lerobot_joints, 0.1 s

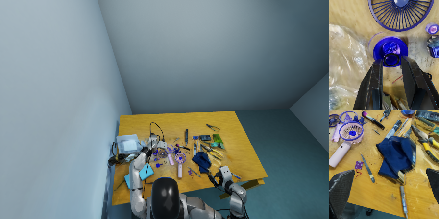R joints 38 -63 -98 -34 64 84 58, 161 -290 166, 75 29 -60, 33 -94 -4, 82. L joints -109 28 -102 40 -31 34 -80, 360 73 39, -1 0 -100, -100 4 1, 18. Camera -51 8 990, 65 -2 -76, -4 -100 -1
{"right_j1.pos": 38.1, "right_j2.pos": -62.5, "right_j3.pos": -97.7, "right_j4.pos": -34.4, "right_j5.pos": 63.8, "right_j6.pos": 84.2, "right_j7.pos": 57.7, "right_grip.pos": 100, "left_j1.pos": -108.9, "left_j2.pos": 28.1, "left_j3.pos": -102.2, "left_j4.pos": 40.2, "left_j5.pos": -30.9, "left_j6.pos": 34.3, "left_j7.pos": -80.3, "left_grip.pos": 22}

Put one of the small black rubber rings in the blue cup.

{"right_j1.pos": 38.1, "right_j2.pos": -62.5, "right_j3.pos": -97.7, "right_j4.pos": -34.4, "right_j5.pos": 63.8, "right_j6.pos": 84.2, "right_j7.pos": 57.7, "right_grip.pos": 100, "left_j1.pos": -108.8, "left_j2.pos": 28.3, "left_j3.pos": -102.1, "left_j4.pos": 38.6, "left_j5.pos": -31.2, "left_j6.pos": 35.6, "left_j7.pos": -78.9, "left_grip.pos": 13}
